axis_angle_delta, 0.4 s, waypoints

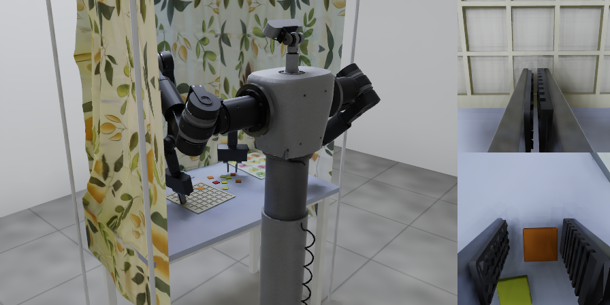R 543 -202 29, 22 -18 -96, -66 -75 -1, 35. L 424 181 21, 3 -24 -97, -99 -10 0, 3. Camera -1028 1153 875, 72 -61 -34, -65 -76 0

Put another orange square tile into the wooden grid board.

right position: 0.0 -0.5 -0.7; rotation: -0.06 -0.03 1.00 2.4; gripper: 3.4
left position: 0.0 0.0 0.0; rotation: 0.70 -0.01 -0.72 0.1; gripper: 0.1
